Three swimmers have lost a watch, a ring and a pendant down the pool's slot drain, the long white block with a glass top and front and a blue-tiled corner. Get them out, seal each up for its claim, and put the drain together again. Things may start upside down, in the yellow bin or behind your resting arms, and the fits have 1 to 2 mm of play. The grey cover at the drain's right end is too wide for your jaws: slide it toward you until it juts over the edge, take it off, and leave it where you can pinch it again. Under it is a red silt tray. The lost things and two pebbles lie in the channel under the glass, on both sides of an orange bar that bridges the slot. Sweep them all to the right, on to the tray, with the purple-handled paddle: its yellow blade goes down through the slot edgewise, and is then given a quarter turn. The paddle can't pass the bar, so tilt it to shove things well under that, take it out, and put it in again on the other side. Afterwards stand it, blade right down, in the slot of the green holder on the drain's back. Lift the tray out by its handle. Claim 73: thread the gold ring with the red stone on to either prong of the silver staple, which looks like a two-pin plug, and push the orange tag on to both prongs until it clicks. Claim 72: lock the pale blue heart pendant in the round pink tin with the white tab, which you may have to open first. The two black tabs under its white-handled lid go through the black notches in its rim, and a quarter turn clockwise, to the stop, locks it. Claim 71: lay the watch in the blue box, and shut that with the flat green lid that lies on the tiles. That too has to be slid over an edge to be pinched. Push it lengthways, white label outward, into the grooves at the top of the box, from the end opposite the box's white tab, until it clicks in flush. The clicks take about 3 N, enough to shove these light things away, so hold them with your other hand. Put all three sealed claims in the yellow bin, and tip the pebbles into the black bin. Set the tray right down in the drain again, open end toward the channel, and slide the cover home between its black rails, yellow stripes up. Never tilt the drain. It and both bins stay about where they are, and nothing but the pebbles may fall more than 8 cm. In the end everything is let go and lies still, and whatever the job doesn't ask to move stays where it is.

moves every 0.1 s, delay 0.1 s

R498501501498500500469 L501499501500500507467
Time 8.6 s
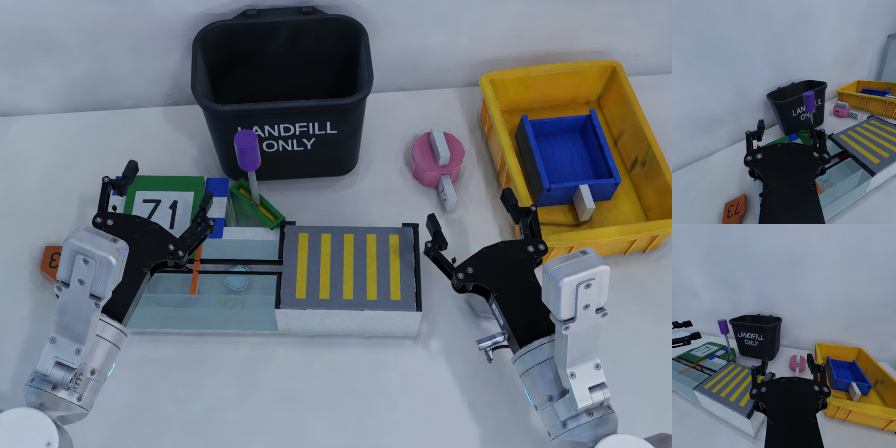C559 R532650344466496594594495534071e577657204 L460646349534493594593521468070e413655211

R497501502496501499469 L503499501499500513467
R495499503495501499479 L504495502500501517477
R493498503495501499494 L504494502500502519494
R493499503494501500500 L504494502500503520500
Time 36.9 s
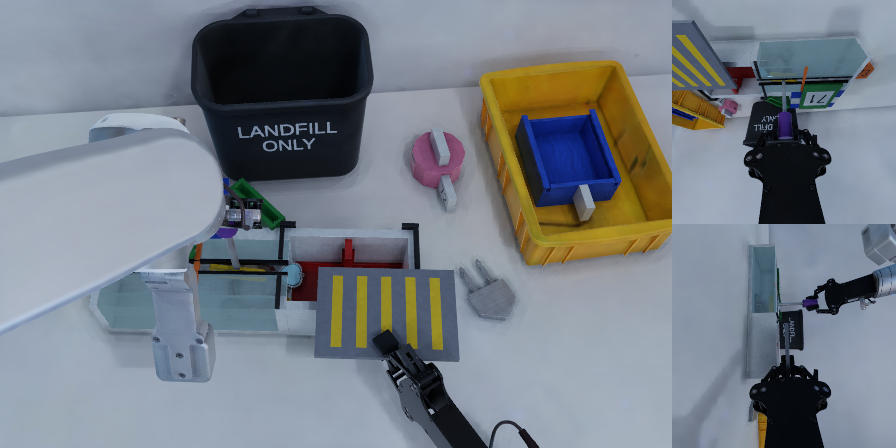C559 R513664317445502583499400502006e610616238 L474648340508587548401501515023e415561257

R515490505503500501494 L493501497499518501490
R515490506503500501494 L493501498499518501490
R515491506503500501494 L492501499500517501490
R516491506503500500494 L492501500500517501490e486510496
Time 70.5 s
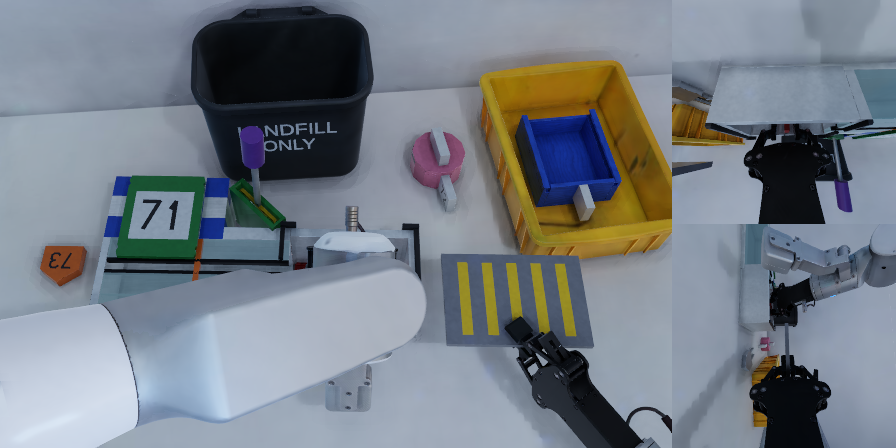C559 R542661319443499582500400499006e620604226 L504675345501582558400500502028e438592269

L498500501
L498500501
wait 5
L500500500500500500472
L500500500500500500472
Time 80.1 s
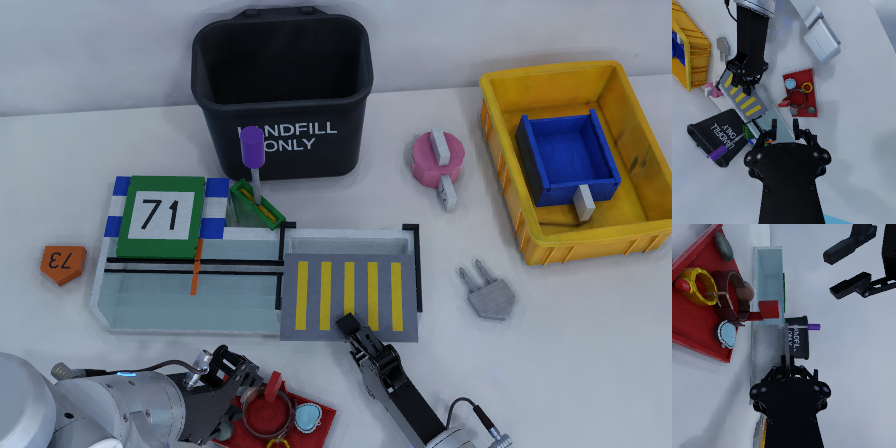C559 R502670323444500583500400500006e601625243 L480659300532588536454548425027e386593243

L499504500494483493500
L499504500495483493500
L501504499495484492500
L500504498494484492500
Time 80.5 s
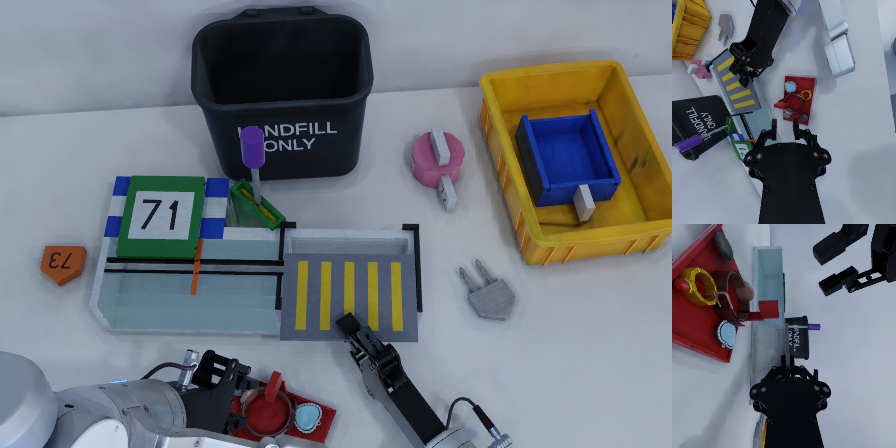C559 R502670324444500583500400500006e601625243 L480662299532588536478544413027e386598242

L498504500494483493500
L498503500494483493500
L499502500494483493500
L500501500495483493500
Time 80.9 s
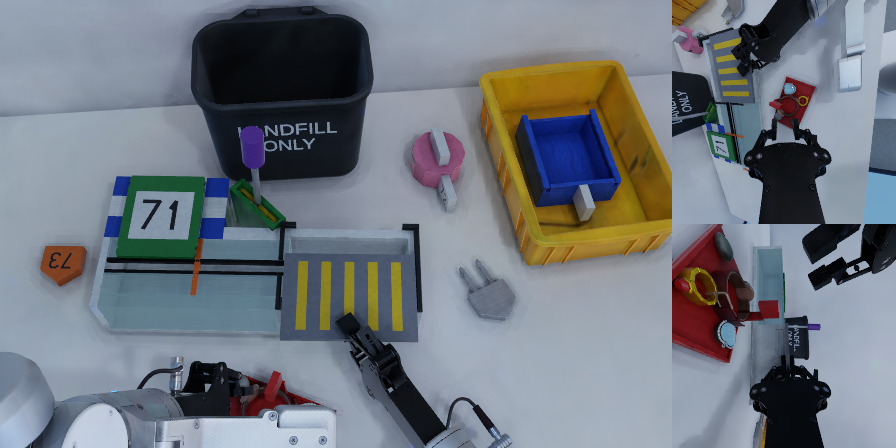C559 R502670324444500583500400500006e601625243 L479664298532588535505535407027e386605240

L500501500495483493500
L500501498494484492500
L500501498494484492500
L499500499494483493500
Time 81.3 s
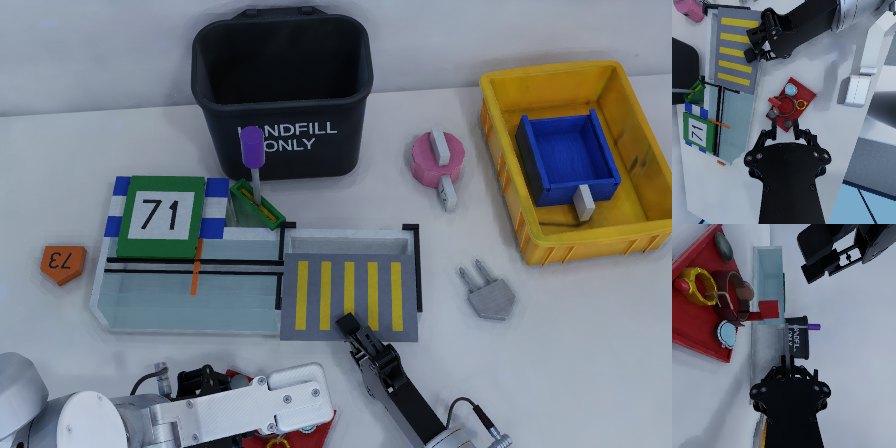C559 R502670324444500583500400500006e601625243 L479666297533588534531524408027e387612239

L495498502495483495500
L493496505496482495500
L493497504496482495500
L495497503496483494500
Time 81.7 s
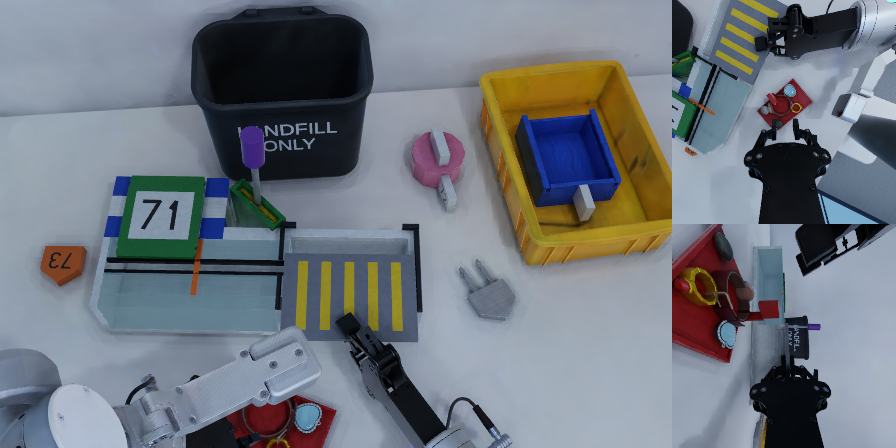C559 R502670324444500583500400500006e601625243 L478666296532589534555512417027e387611239

L496497502495483493500
L498497501495484493500e496492499
L497496502496485494500e494484501
L493495505499491498500
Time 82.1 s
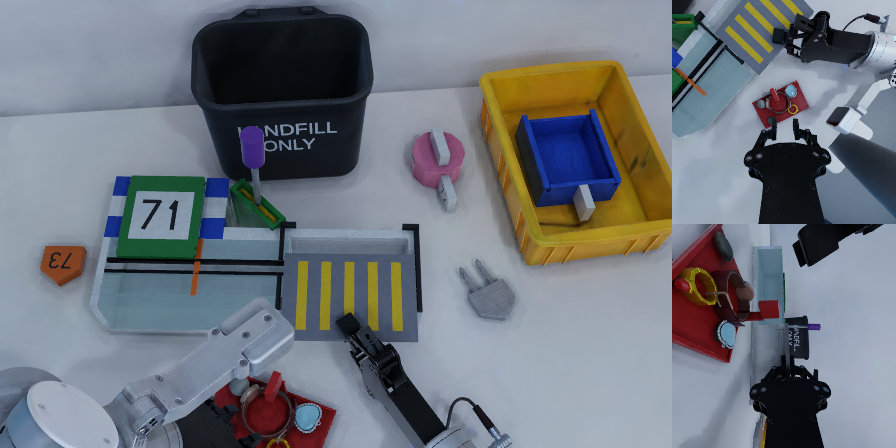C559 R502670324444500583500400500006e601625243 L478667295532589533573499432027e386613237

L497495505501497500500
L499496503
L500496503
L500496503
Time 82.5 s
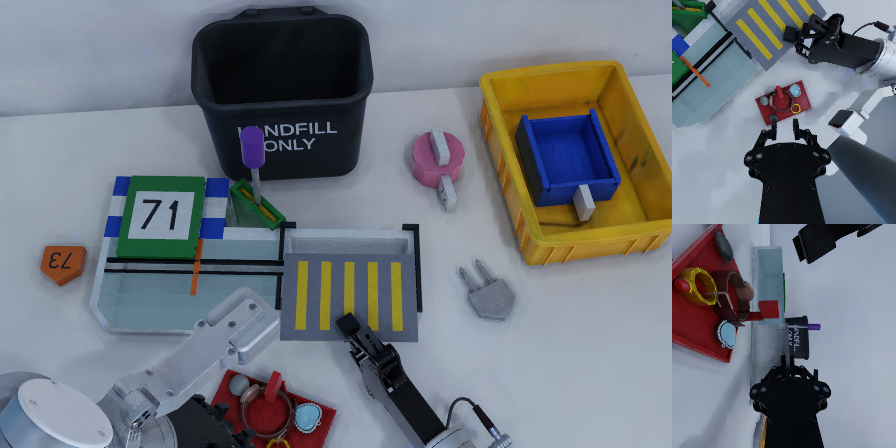C559 R502670324444500583500400500006e601625243 L477667296531589534575499433027e386611237

L500496503
L500496503
L500496503
L500496502
L500497502
L500498501
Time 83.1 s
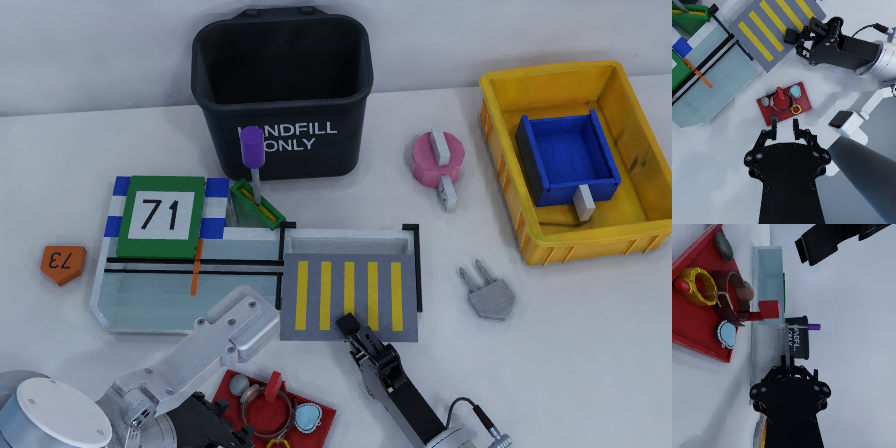C559 R502670324444500583500400500006e601625243 L477666296531589534575500433027e386611238

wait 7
R500500500500500500524
R500500500500500500524
R500499500501500500520
R500499501501500500506
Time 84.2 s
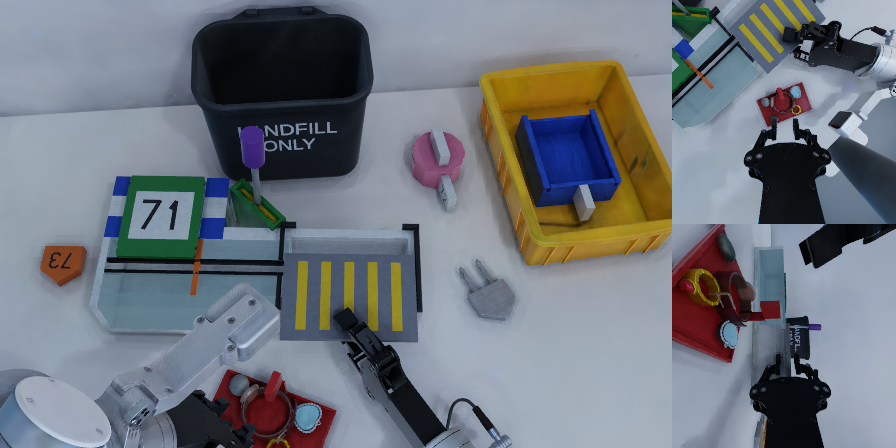C559 R502670323443500582499400500028e601625243 L477665296531588535575500433027e386611238

R501499501
hold
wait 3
R509499489
R516499478
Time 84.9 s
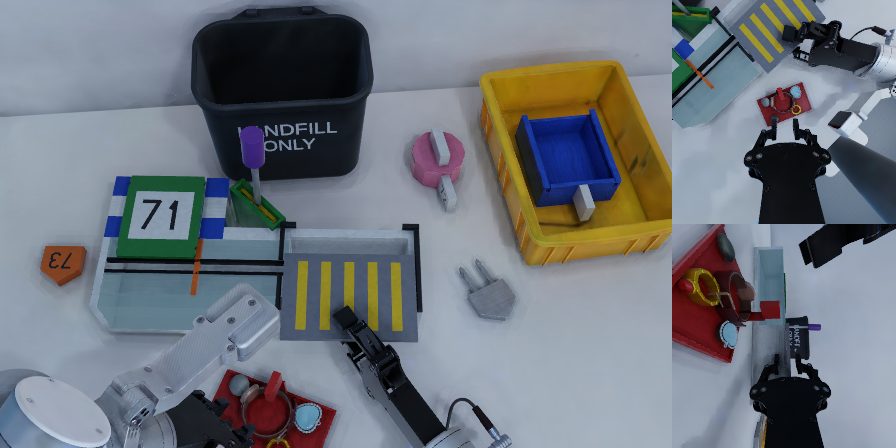C559 R504669321443499582500400499029e604624241 L477665296531588535575500433027e386611238

R523494476498500502500
R525485481497500504500
R528468495495501507500
R529455505494502510500
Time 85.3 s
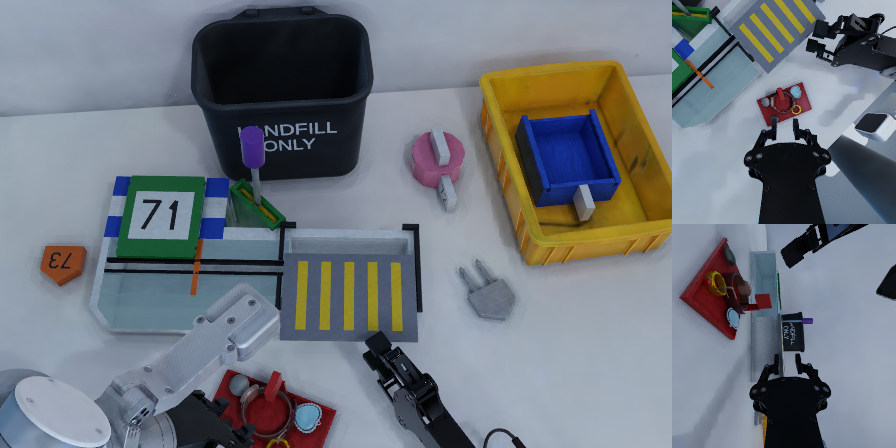C559 R514662315444500583508400505029e612616234 L477665296531588535575500433027e386611238

R531446514494503511500
R530448516493503511500
R531449520492503511500
R531450523491503511500
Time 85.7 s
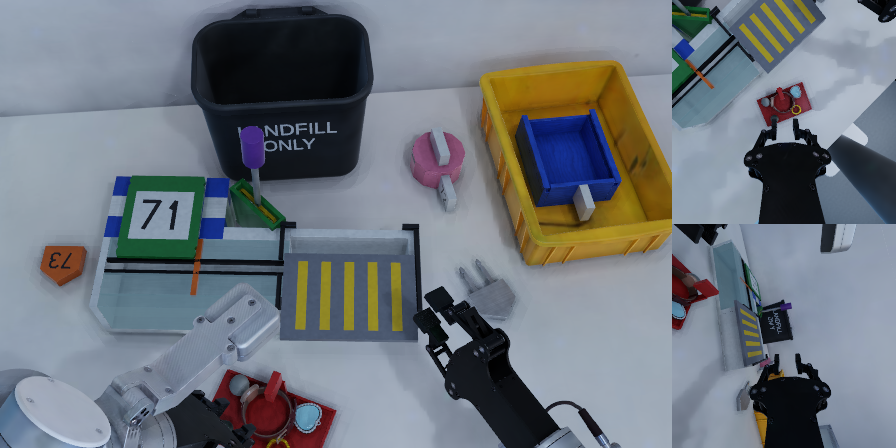C559 R524645320446501584523404516029e619606228 L477665296531588535575500433027e386611238

R532454529490504511500
R532458533488505512500
R528468533489505510500
R524477531491505508500
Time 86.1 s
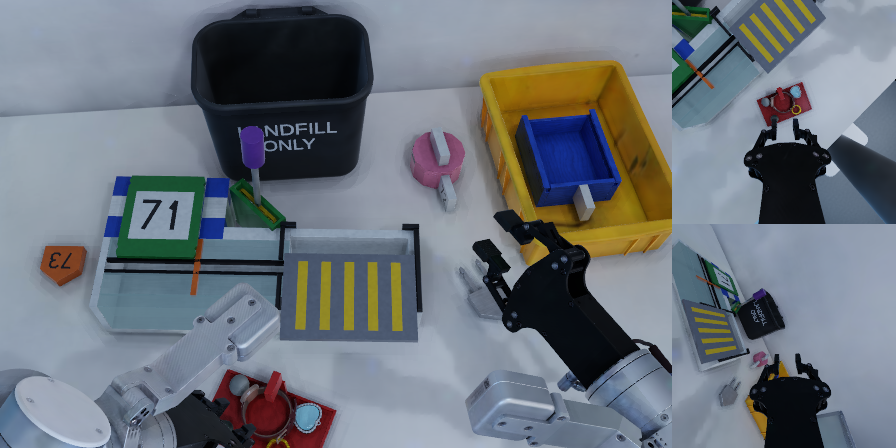C559 R537631332451509587540414531029e623597222 L477665296531588535575500433027e386611238

R519485525492504506500
R519490526491505506500
R521495530489506507500
R515496524492504505500
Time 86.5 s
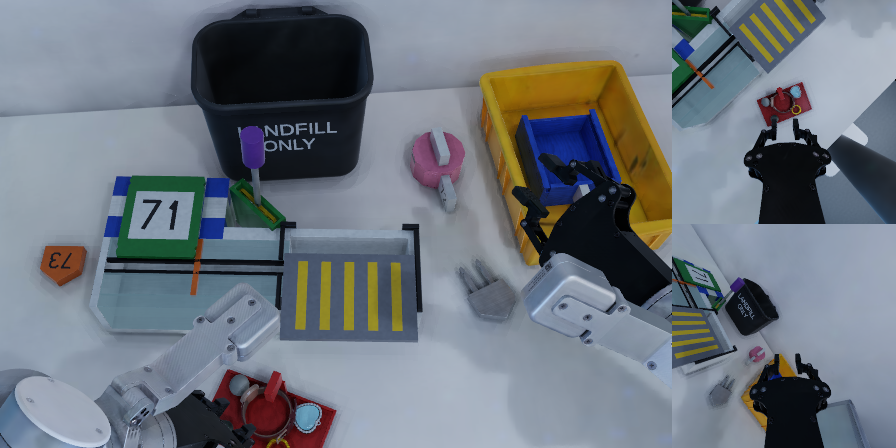C559 R545629342456518588551424541029e623596223 L477665296531588535575500433027e386611238

R514500523491505505500e496508508
R517508526487507507500e495510511
R513508519491505506500
R512511517491505505500
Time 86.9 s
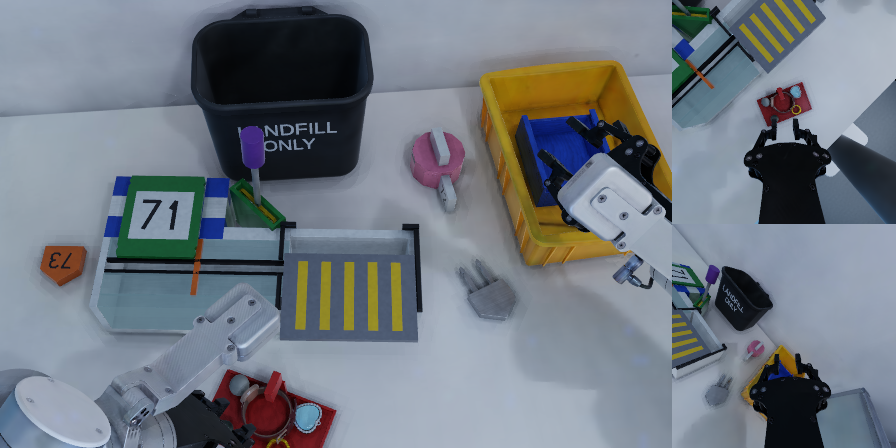C559 R552631351461526588560434546029e621598227 L477665296531588535575500433027e386611238

R515516521487507506500
R511509516491505504500
R510510514491506504500
R514519516487508506500
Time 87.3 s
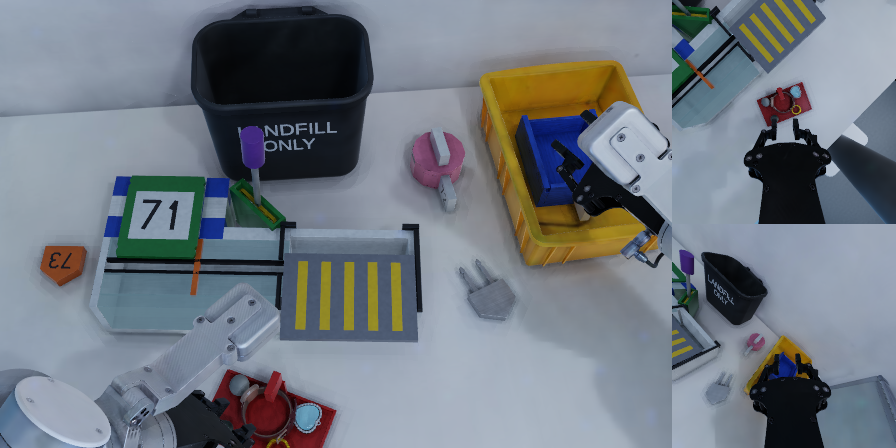C559 R558639358467540586570449550029e619601232 L477665296531588535575500433027e386611238

R516524518485510506500
R516525516485510506500
R513525512485510506500
R513525510485511505500
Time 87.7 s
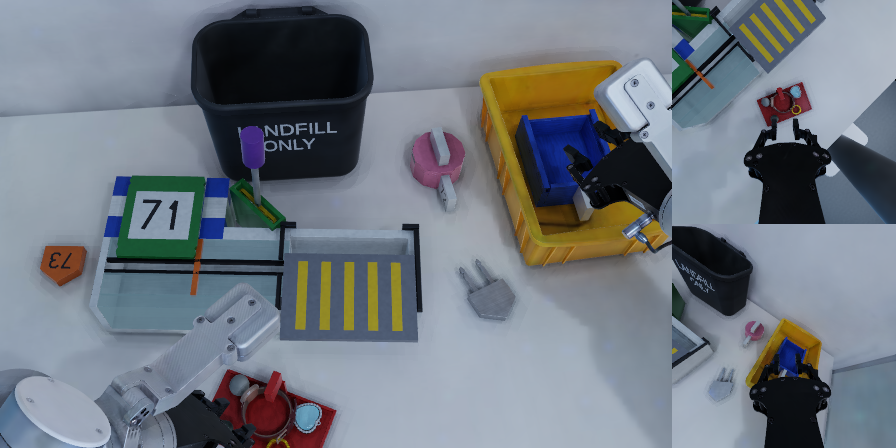C559 R565651362476556579581467548029e615603238 L477665296531588535575500433027e386611238

R511524508486511505500
R511524507486511505500
R510524504486512505500
R509522504486512504500
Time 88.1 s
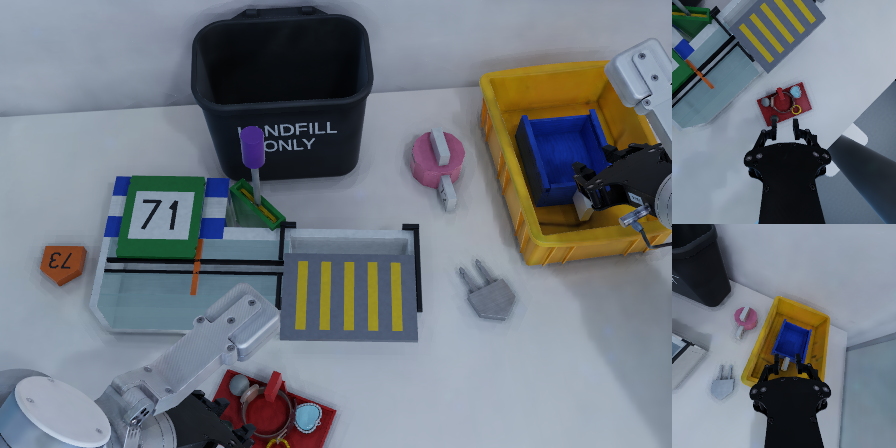C559 R570661364483569570590481540029e611606243 L477665296531588535575500433027e386611238

R506520502486512504500
R505517502487512504500e482510517
R501510502492507502500
R500511501491507502500
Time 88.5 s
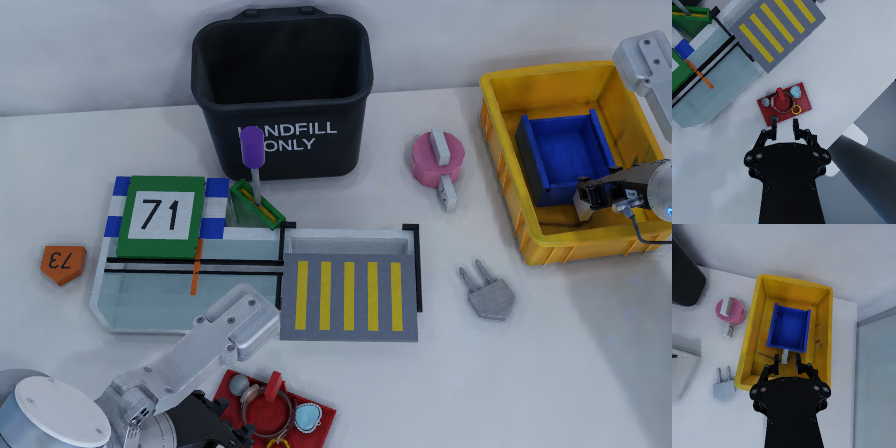C559 R573669363490581558596492528029e604609250 L477665296531588535575500433027e386611238

R501512500489509502500
R500507503492508502500
R498505503495505502500
R499506502496504502500
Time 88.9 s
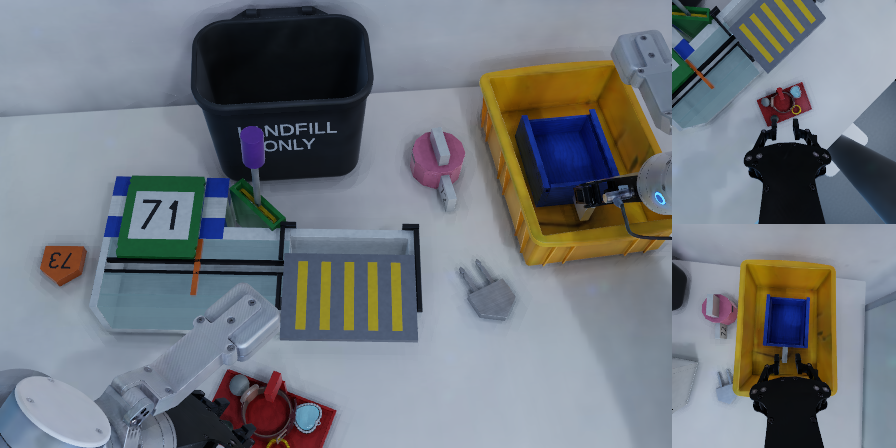C559 R574673363493587550598497519029e600609254 L477665296531588535575500433027e386611238

R499505502497503501500e494492508
R499505502497503501500e495490508
R502504502497503500500
R501503502497503500500
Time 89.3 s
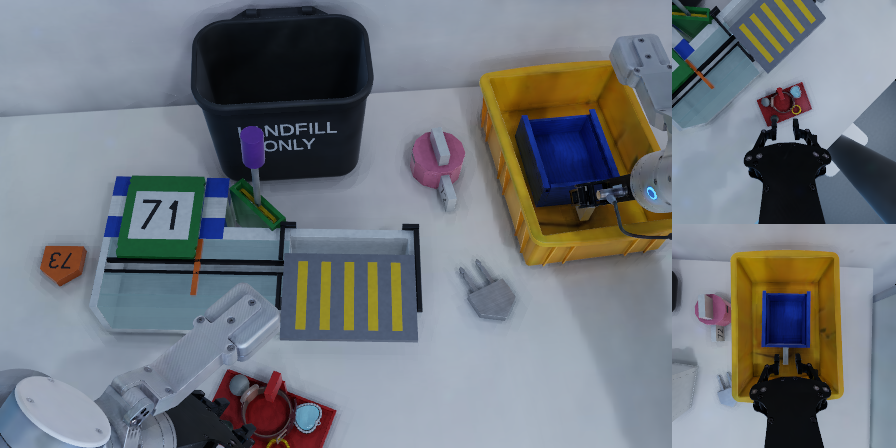C559 R574675364494588546599499515029e598608257 L477665296531588535575500433027e386611238

R499502501
R498499501
hold
hold
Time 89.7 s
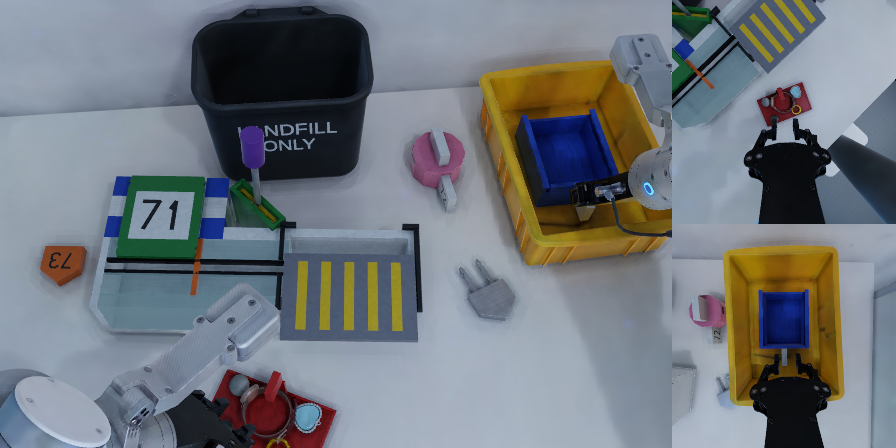C559 R574676364495589545599499514029e597609258 L477666297533587536574500432026e385612235

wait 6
R498504500 L500511503503504496491
R496508500501501501500 L500522505505509493491
R497512500 L510528494506507491494
R498513498 L521525487508504490500e494508484
R499509499 L521518483504504492500e497505491
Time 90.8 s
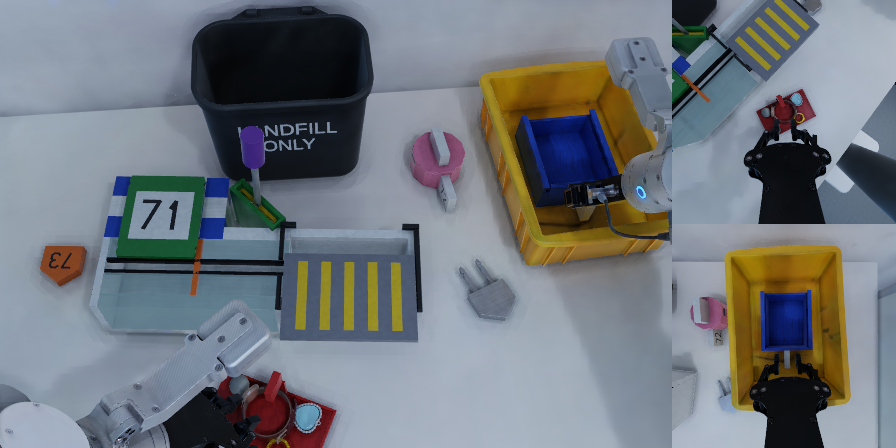C559 R572678364494589546599500513029e596609258 L483673297547578542567499426019e383615231

R500509499e500495502 L513515497503501495500
R500509500e500494502 L512511511505498495500
R503506501 L512512510504498496500
R502504501 L509513506503499498500
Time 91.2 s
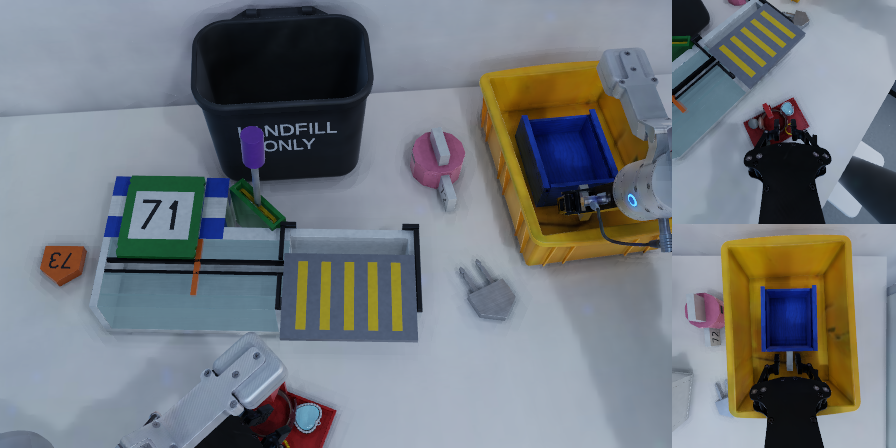C559 R572681364494589546599500513029e596608258 L486676300551572547568500427019e383617230

R500506501 L506514503
R501506500 L504514501500500499500
R501506499 L503509501
R501506499 L503509499
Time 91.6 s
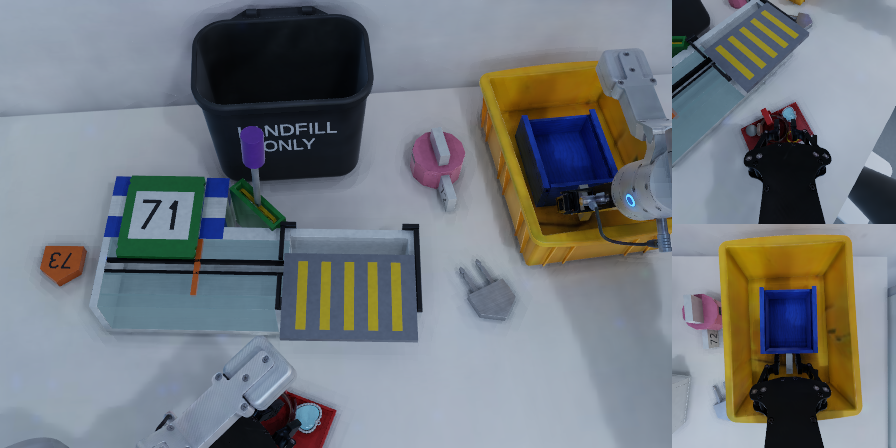C559 R572682365494589546599500513029e595608259 L488680301551571549569501427019e385619230

R501507500 L503509499
R501507500e499495502 L503510499
R501507499e500495502 L503510499
R503503501 L503507499
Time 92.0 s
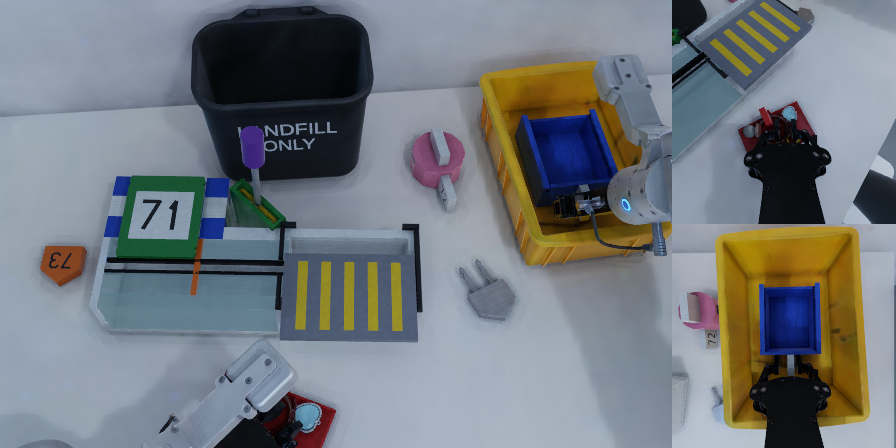C559 R571684365494589545599500513029e595608259 L488683302551570549569501427019e386620231

R503501501 L502505498
L502503498
L502502498
L502502499
L502502499
L502502499
L502501498
L502501498
L501501498
L501501498
L502501498
L502501499
L501501499
L501501499
hold
R500500500500501500470 L501501499500500500480
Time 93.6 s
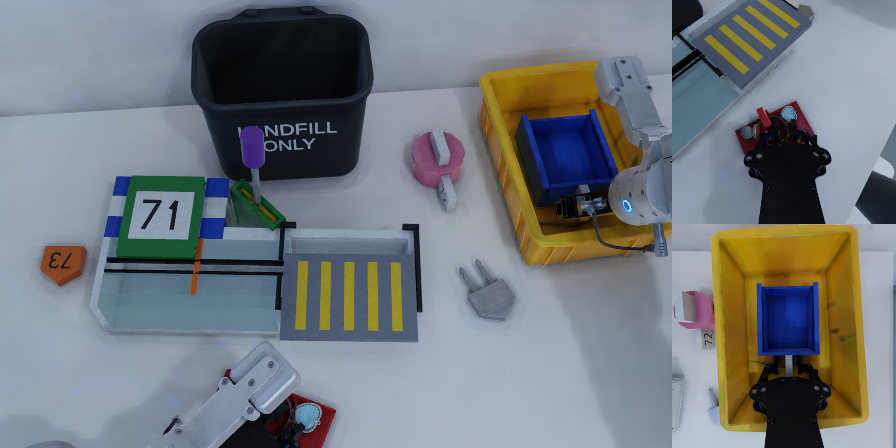C559 R572684365494589546599500512024e595607260 L488684301551571549568501427015e386621231

R500500500500501500470 L501501499500500500480
R499500500500500500481 L501501499500500500489
R498501499500500500491
R498501499500500500491
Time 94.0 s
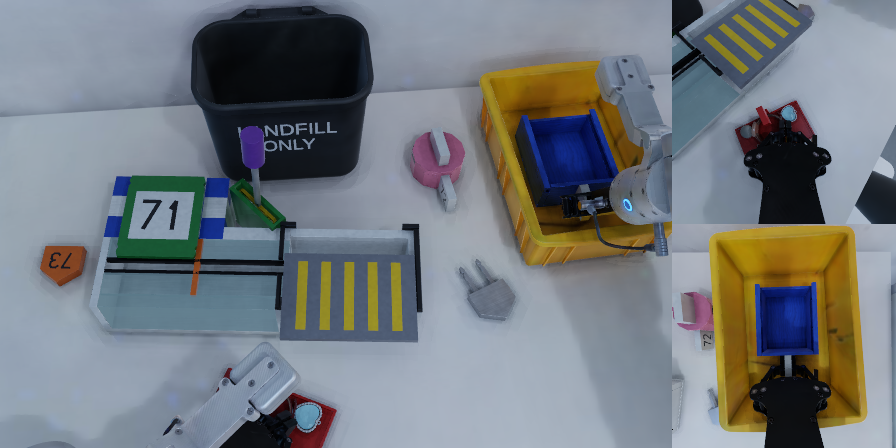C559 R572684365495589546599500512010e595607260 L488684301551571549569501427003e386621231

R498501499500500501490
hold
hold
hold
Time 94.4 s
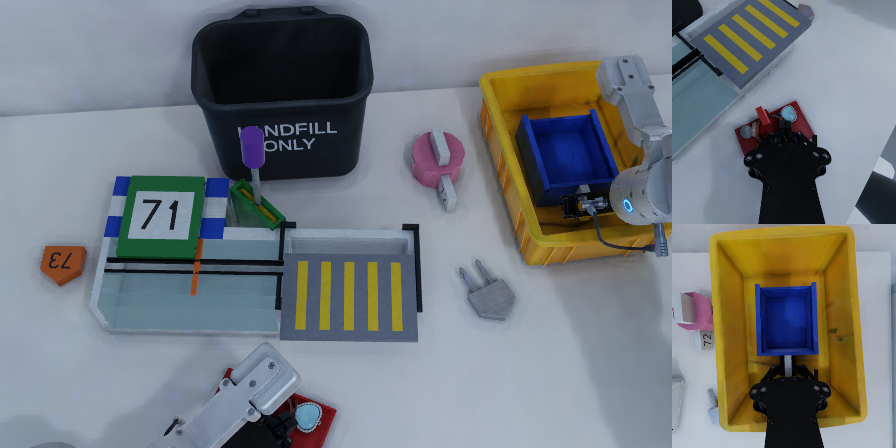C559 R572684365495589546599500512010e595608259 L489684301551571549569501427002e386621231

R498500499
hold
hold
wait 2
R500488500 L499494498
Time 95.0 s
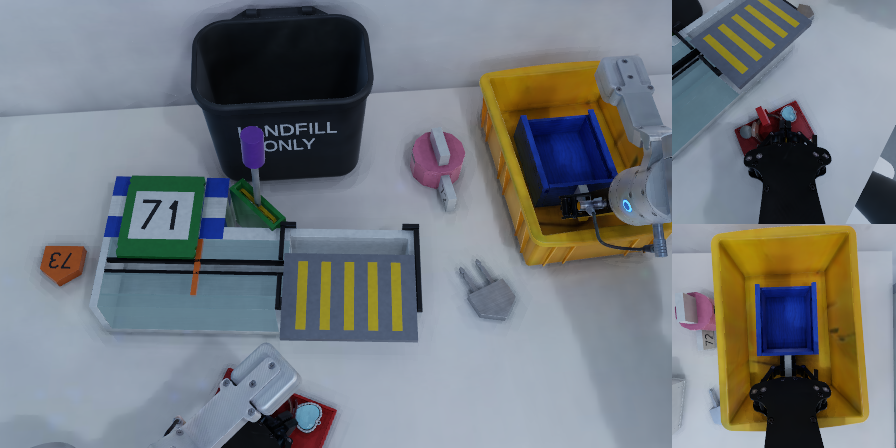C559 R572684365494589545599500512010e595607259 L489684301551571549568500427002e386621231

R500475500 L499488495
R500464503 L496488490
R500462504 L494492486
R499460502501495500490 L494486488
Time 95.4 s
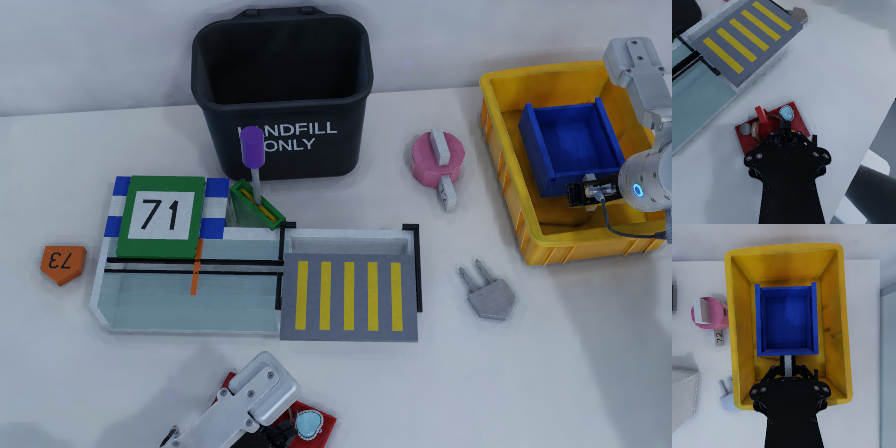C559 R572674364494589545599500512010e597604259 L488681297552571548568500427002e384619229

R497458501500490500490 L495477493
R495465497500487500490 L502467507501500498498
R492474493500486501490e508473498 L508465516501501496498
R493485492500489500490e507477497 L508470517501501497498
